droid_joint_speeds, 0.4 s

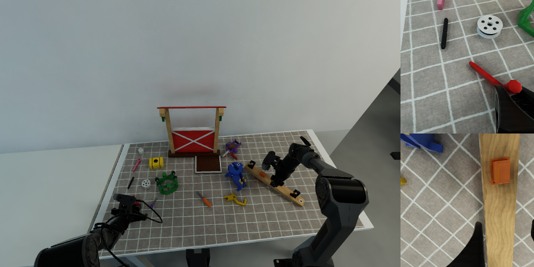R joints -5 104 -66 9 52 -57, 337 -322 62, 8 8 -99, 75 -66 1, 50. L joints 16 82 -7 43 -29 -23, 269 297 19, 69 -17 -71, -24 -97 0, 12. Camera -101 43 889, 67 -4 -75, -6 -100 0

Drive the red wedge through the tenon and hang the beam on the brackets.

[0.16, -0.41, 0.46, -0.59, -0.89, 0.77, 0.51, 0.01, -0.42, -0.12, 0.92, 0.33, -1.04, 1.00]
